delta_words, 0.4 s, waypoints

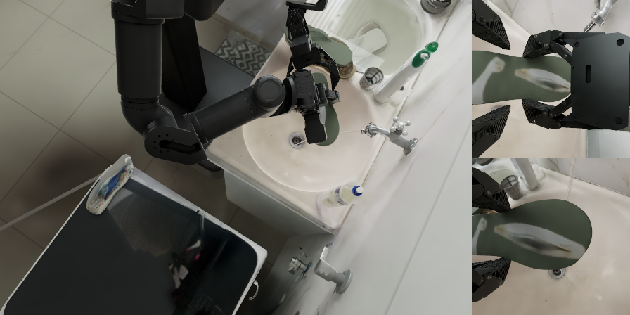R 265 903 416, 39 88 26, -90 43 -8, 71. L 266 903 433, 36 61 -71, -90 42 -10, 91. Camera 996, 1 96 26, 100 -1 0

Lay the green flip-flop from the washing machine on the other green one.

R right 0 tipaway 0 close 12 L left 1 up 1 near 2 tipaway 0 close 36
